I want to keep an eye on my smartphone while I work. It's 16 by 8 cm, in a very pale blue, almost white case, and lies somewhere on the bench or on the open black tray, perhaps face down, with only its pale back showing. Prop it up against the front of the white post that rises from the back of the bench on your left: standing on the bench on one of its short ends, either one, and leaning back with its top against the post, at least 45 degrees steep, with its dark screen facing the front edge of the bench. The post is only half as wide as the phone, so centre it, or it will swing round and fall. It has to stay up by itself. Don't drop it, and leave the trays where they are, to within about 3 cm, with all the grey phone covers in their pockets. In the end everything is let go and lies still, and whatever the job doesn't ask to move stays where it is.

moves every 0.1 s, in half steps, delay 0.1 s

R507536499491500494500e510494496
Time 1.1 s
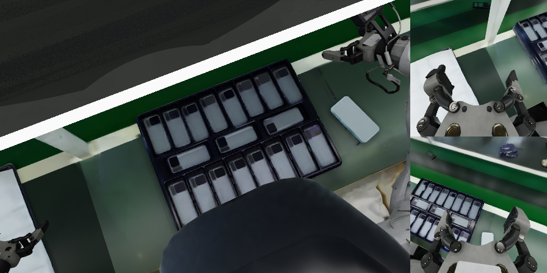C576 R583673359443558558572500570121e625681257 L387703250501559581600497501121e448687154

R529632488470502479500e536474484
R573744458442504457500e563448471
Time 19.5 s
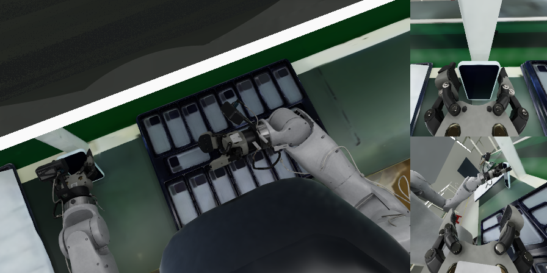C576 R498698288406495466472570566104e608694249 L406722293465536586592500538087e462695167

L501508509
L500506506503498499490
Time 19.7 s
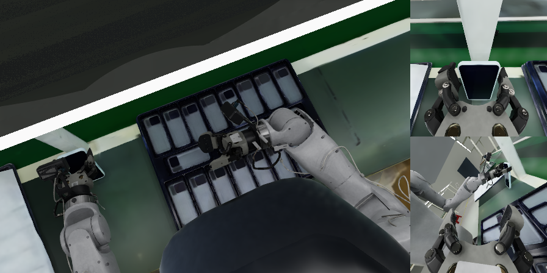C576 R498698288406495466472570566104e608694249 L406723294464536586592500539087e462695168

L501508503
L502512501
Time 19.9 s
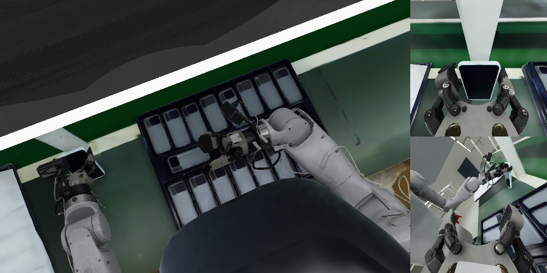C576 R498698288406495466472570566104e608694249 L405723295464535586592499539087e462695168

L500514500
L500516500
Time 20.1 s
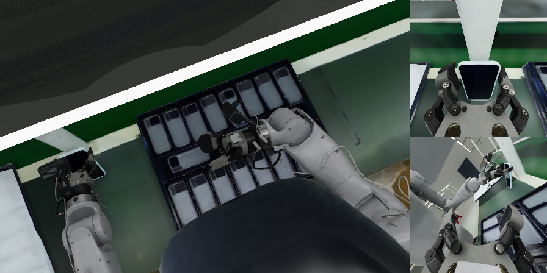C576 R498698288406495466472570566104e608694249 L405724295464535586592499539087e462695168

L501520498
L503522497
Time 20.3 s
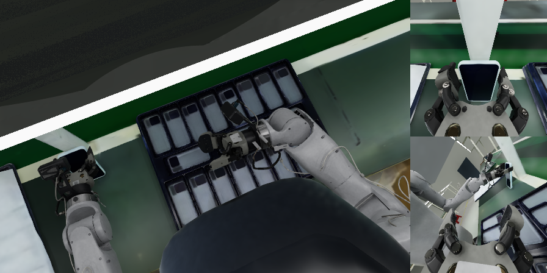C576 R498698288406495466472570566104e608694249 L405724295463534587592499539087e462695169

L500500500500500500490
hold
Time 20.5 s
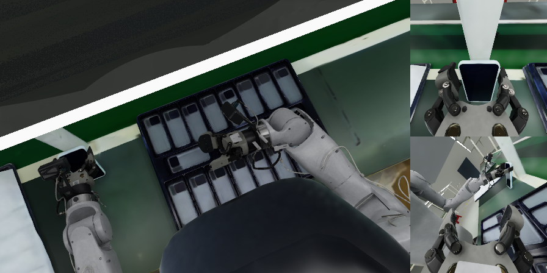C576 R498698288406495466472570566104e608694249 L405724295463533587592499539086e462695169

L501500498
L501500496
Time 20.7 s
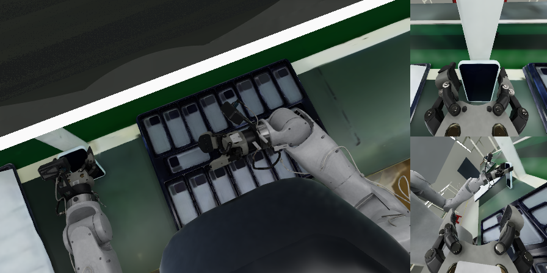C576 R498698288406495466472570566104e608694249 L405724295463533587592499539086e462695169

hold
hold
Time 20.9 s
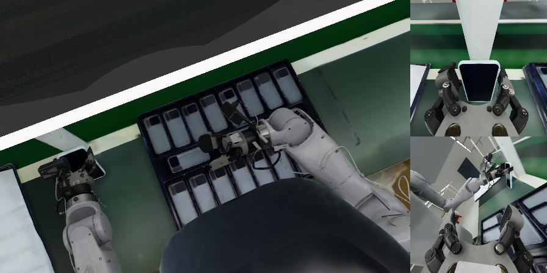C576 R498698288406495466472570566104e608694249 L405724295463534587592499539086e462695169

hold
hold
L501500498500500500521
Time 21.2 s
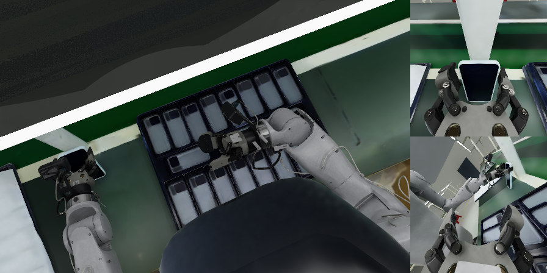C576 R498698288406495466472570566104e608694249 L405724295463534587592499539086e462695168

L500500500500500500521
L500502500500500500517
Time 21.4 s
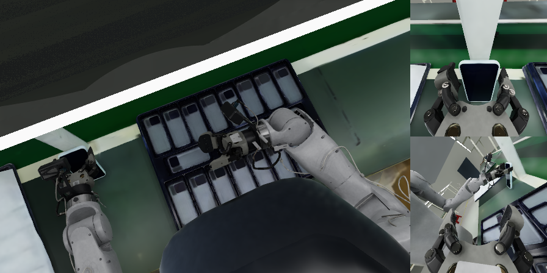C576 R498698288406495466472570566104e608694249 L405723295463533587592499539103e462695168

hold
hold
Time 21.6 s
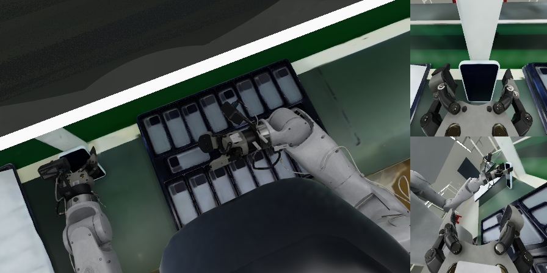C576 R498698288406495466472570566104e608694249 L405723295463533587592499539106e462695168

hold
hold
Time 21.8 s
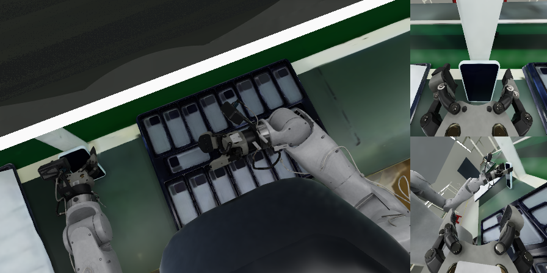C576 R498698288406495466472570566104e608694249 L405724295463534587592499539106e462695168

L505494487
L510488474
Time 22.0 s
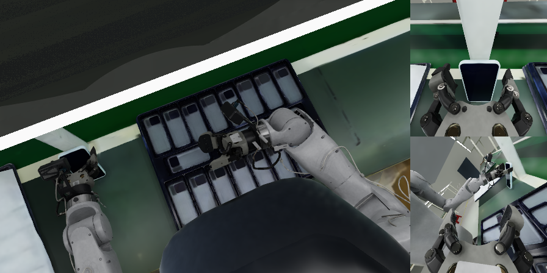C576 R498698288406495466472570566104e608694249 L405724295463534587592499539106e462695168

L516464461
L519446454
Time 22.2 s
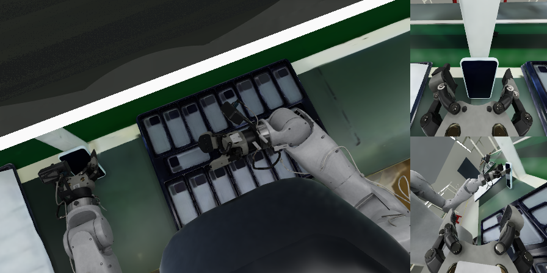C576 R498698288406495466472570566104e608694249 L407722292463534587592499539106e463694165

L517426457
L516420461
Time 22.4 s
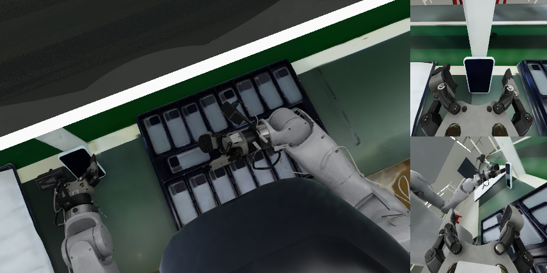C576 R498698288406495466472570566104e608694249 L409714286464534587592499539106e465692159

L511434472
L507454481
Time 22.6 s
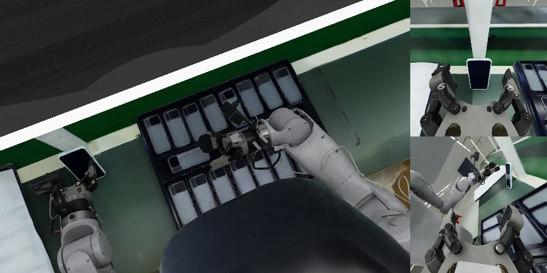C576 R498698288406495466472570566104e608694249 L410708284464534587592499539106e466692157

L504480489
L500492496
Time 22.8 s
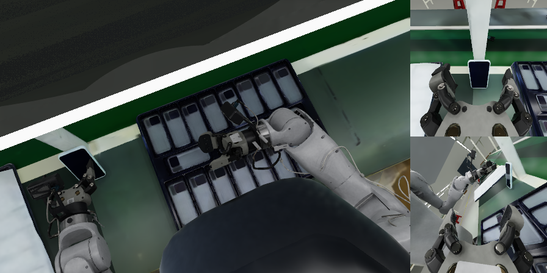C576 R498698288406495466472570566104e608694249 L411704282463533587592499539106e467691155

hold
hold
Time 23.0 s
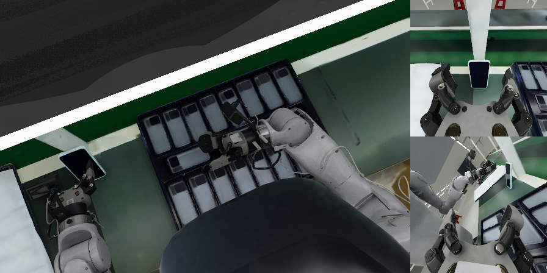C576 R498698288406495466472570566104e608694249 L411704282463534587592499539106e467691155

hold
hold
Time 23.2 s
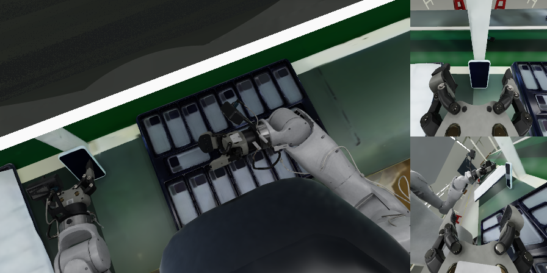C576 R498698288406495466472570566104e608694249 L411704282463534587592499539106e467691155

hold
hold
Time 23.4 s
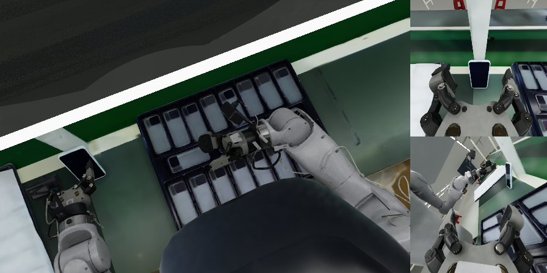C576 R498698288406495466472570566104e608694249 L411704282463534587592499539106e466691155

hold
hold
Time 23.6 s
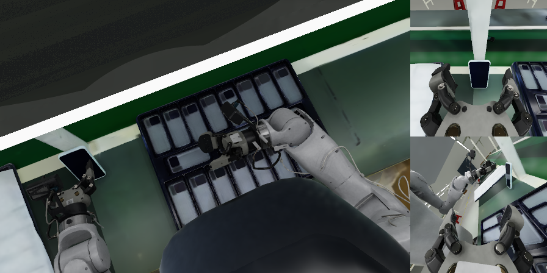C576 R498698288406495466472570566104e608694249 L411704282463534587592499539106e466691155

hold
hold
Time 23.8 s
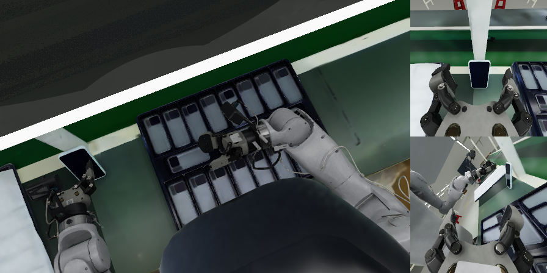C576 R498698288406495466472570566104e608694249 L411704282463534587592499539106e466691155

hold
hold
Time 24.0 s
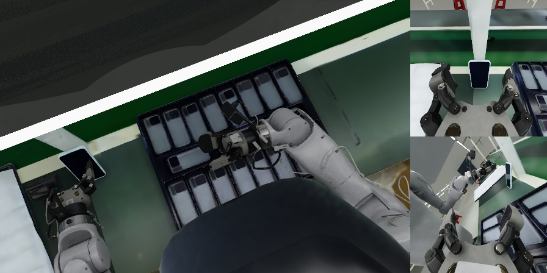C576 R498698288406495466472570566104e608694249 L411704282463534587592499539106e466691155

done
